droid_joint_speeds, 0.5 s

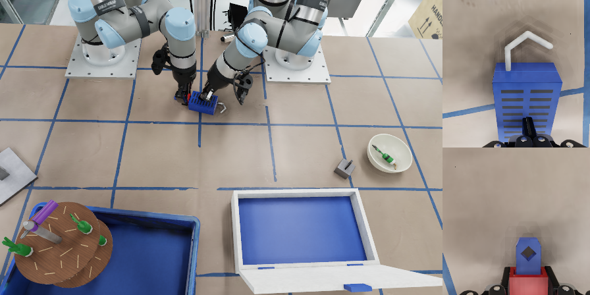R joints 126 -87 139 -142 -90 140, 223 -51 21, 0 -1 -100, -97 25 0, 39. L joints -112 -92 -142 -32 64 -98, 240 5 48, -11 -41 -90, 96 -26 0, 0. Camera 878 10 813, -50 6 -86, 2 100 6

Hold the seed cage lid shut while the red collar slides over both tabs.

[0.00, 0.00, 0.00, 0.00, 0.00, 0.00, 0.93, 0.00, 0.00, 0.00, 0.00, 0.00, 0.00, 1.00]
